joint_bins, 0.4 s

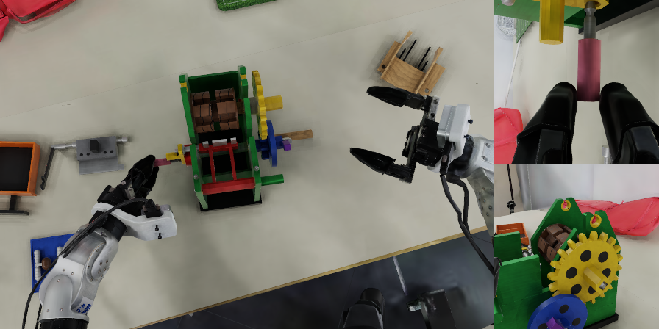R joints -19 -60 -6 4 66 6 58, 317 -174 207, 55 83 11, 83 -55 -1, 81. L joints -38 56 -32 17 21 -24 -13, 376 121 65, 70 -62 -36, -43 5 -90, 10. Camera 149 32 835, 24 -7 -97, -27 -96 0

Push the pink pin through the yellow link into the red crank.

128 128 128 128 128 128 128 253 118 126 126 133 117 130 105 0
